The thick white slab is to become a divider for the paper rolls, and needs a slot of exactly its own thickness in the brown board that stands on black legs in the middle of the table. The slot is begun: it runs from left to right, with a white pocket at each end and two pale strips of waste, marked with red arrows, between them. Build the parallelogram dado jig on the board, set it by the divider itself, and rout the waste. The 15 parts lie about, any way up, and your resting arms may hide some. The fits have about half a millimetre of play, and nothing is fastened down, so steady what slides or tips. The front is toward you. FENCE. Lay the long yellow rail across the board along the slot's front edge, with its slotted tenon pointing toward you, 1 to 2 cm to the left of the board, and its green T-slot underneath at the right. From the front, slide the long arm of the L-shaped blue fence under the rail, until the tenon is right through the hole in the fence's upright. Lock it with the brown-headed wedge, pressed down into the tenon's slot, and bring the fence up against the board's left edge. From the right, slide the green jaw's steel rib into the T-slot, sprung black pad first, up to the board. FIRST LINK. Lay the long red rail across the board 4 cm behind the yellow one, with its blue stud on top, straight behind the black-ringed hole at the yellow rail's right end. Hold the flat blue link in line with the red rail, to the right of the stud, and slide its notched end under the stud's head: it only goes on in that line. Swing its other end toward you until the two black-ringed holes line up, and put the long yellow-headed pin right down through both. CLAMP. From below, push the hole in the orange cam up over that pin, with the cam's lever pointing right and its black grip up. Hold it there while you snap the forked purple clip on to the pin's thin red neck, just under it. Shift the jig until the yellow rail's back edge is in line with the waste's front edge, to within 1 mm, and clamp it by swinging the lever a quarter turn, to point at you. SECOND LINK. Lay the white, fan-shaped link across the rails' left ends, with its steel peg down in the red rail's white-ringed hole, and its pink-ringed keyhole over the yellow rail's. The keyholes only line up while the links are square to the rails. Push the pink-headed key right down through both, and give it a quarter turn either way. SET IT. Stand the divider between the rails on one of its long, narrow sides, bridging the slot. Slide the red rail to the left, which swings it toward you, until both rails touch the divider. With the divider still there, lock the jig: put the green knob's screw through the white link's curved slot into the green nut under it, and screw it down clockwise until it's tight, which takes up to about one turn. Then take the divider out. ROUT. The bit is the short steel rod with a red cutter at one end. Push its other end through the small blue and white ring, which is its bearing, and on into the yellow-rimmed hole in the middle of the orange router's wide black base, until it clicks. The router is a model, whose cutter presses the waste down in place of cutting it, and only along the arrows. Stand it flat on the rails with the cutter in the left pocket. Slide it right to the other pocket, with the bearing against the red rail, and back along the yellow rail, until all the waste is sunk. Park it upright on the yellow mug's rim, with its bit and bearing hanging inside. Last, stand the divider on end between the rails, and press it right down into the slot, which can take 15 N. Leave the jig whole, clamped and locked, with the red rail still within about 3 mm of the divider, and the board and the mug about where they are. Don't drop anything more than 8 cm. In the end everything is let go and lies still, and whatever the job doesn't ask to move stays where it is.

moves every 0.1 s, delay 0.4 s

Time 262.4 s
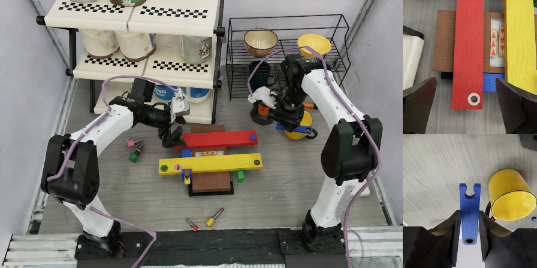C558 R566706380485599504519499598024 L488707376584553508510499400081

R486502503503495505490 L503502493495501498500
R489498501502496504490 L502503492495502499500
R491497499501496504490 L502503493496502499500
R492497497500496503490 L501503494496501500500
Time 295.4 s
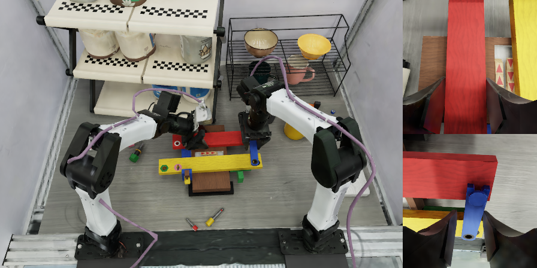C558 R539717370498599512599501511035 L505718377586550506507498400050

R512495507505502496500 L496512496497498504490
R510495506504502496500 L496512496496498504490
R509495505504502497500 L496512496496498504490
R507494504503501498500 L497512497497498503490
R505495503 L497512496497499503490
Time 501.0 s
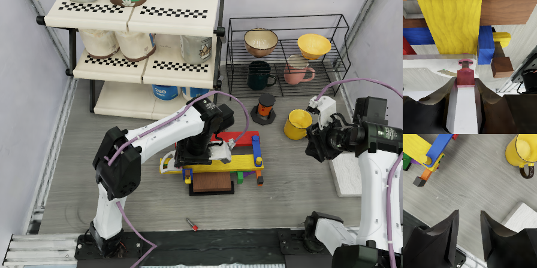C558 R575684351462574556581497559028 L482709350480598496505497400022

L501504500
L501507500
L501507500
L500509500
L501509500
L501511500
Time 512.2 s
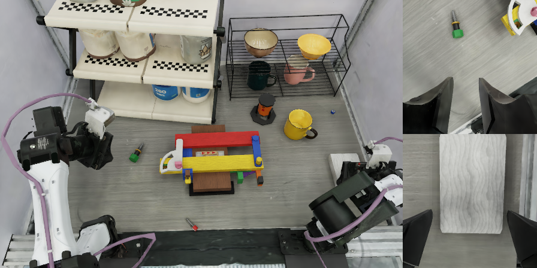C558 R622727345500569572600498502102 L432685347538574556584499445034

R503516503497502500500
R503513502497502499500
R505509504498502498500
R506509504498502498500
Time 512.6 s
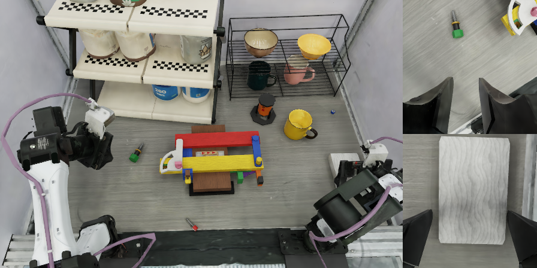C558 R622730348500568573600497503102 L432685347538574556584499445034

R506509503498502498500
R506506501498503497500
R506503500499503497500
R506502500499502497500
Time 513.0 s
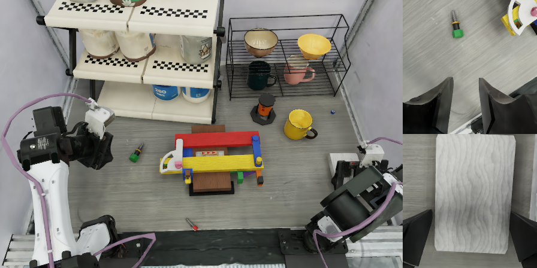C558 R622733349499569572600499503103 L432685347538574556584499445034

R506501499499502497500
R506500499499502497500
R506500499499502497500
R505500500
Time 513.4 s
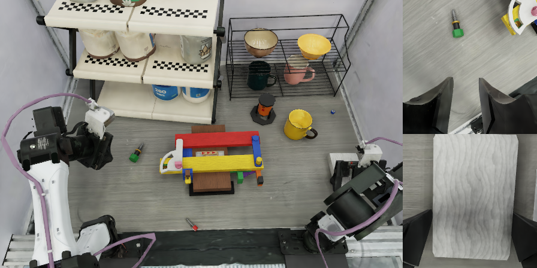C558 R621735350499569572600499502103 L432685347537574556584499446034

R503499500
hold
hold
hold
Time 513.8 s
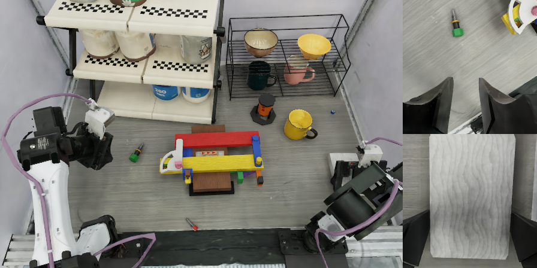C558 R622735349501570572600498501103 L432685347537574556584499446034

hold
hold
hold
hold
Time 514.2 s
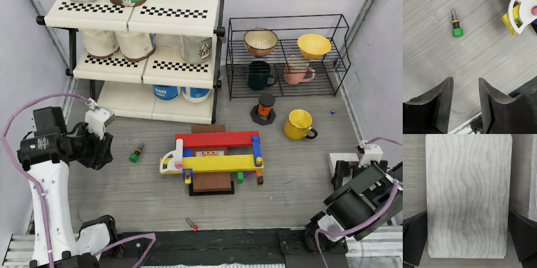C558 R623735349502570571600497500103 L432685347537574556584499446034

R500500500500499501460
R500500500500499501460
R500500500500499501460
R500500501500499500460
R500500500500499500460
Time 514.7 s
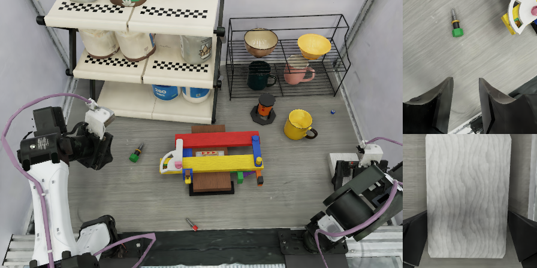C558 R623735349502570572600496500099 L432685347537574556584499446034

hold
hold
hold
hold
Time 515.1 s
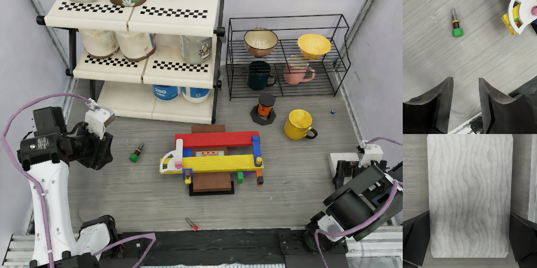C558 R623735349502570571600497500095 L432685347537574556584499446034

R500483501501500498490 L500500500500500500519
R500467502502500496490 L501500500500500500519
R489449506502498497490 L501500500500500500513
R481435513503496497490
R473433531507485492490 L510489511500504500500
R467439543510476488490 L521478522501508500500
R463446551514469484490 L538465536502513500500
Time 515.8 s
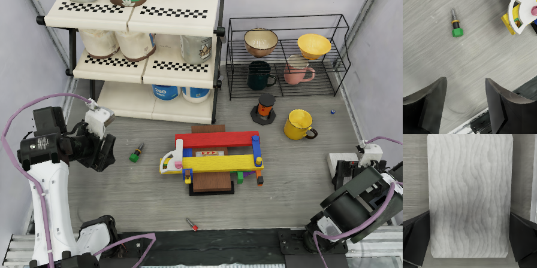C558 R622732349502570571600497501095 L432685347537574556584498446052

R464445555518465481490 L547455545503513500500
R461439556523463478490 L557455545504512499500
R457434558527462477490 L562457543505511498500
R448434557531461477490 L567458535506509496500
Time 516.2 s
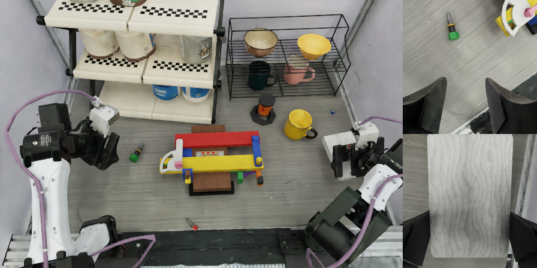C558 R613714358494565576597486520095 L437683348541574553580498441052

R442436555534460478490 L571460532506509495500
R436439549537460480490 L569467525506507495500
R431440546539460481490 L565472520506506495500
R425443538542460482490 L555476514505504495500
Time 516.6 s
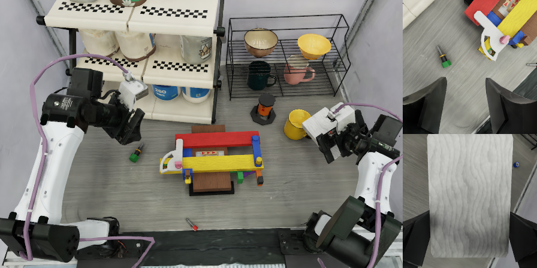C558 R600702372475556579579465550095 L455673360550575542568496427052

R420446532544460484490 L549477512506503495500
R417452521546461486490 L543479511506502495500
R415461511546462489490 L540481509506502495500
R414471495545463491490 L537483508505502495500
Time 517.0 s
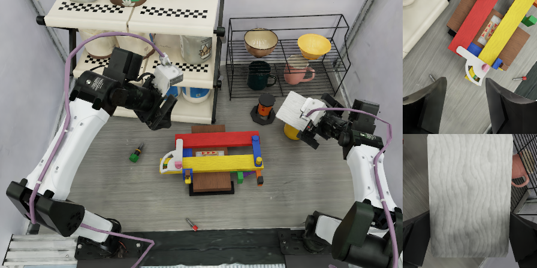C558 R579692383450543575547440565095 L477666365557573536558495419052

R415473485545464494490 L535483507506502495500
R422471476545467497490 L534485506506502494500
R429468470544469500490 L534485505506503494500
R444468470540475502490 L534488505506502494500
